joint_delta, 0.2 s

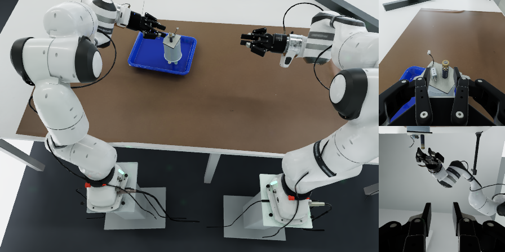R joints 6 -3 -9 -135 93 92 46, 495 -154 309, 9 100 0, -100 9 -1, 30. L joints -23 9 19 -115 -73 109 119, 598 193 228, 11 -88 -46, -99 -12 1, 44. Camera -293 27 1073, 44 2 -90, 6 -100 1

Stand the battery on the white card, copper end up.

L521453521465532495493499
